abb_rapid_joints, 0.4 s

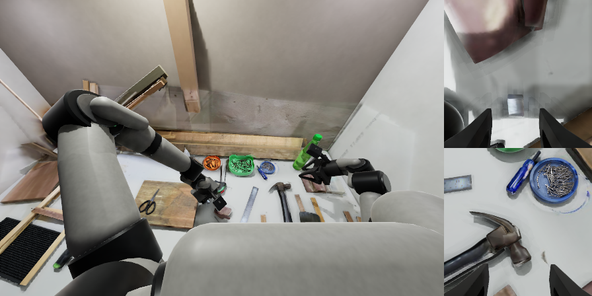R joints 29 23 31 -140 -26 32 -93, 420 -273 150, 37 52 -77, 81 -58 0, 41. L joints 59 169 52 -126 28 12 -28, 366 131 23, -4 -2 -100, -69 73 1, 34. Torso joints 698. Base. Camera 65 62 663, 70 0 -72, 0 -100 0
T_ROB_R: MoveAbsJ [29.2,22.5,31.5,-140.3,-26.1,32.0,-93.0], vmax, fine, tool0;
T_ROB_R: g_MoveTo 41.3;
T_ROB_L: MoveAbsJ [59.0,169.0,52.0,-126.1,28.2,11.6,-28.3], vmax, fine, tool0;
T_ROB_L: g_MoveTo 33.6;
Set_torso [697.9];
Set_base [0.0,0.0,0.0];

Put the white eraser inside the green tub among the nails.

T_ROB_R: MoveAbsJ [29.0,22.7,31.8,-141.0,-26.1,32.8,-93.6], vmax, fine, tool0;
T_ROB_R: g_MoveTo 42.3;
T_ROB_L: g_MoveTo 34.2;
Set_torso [691.6];
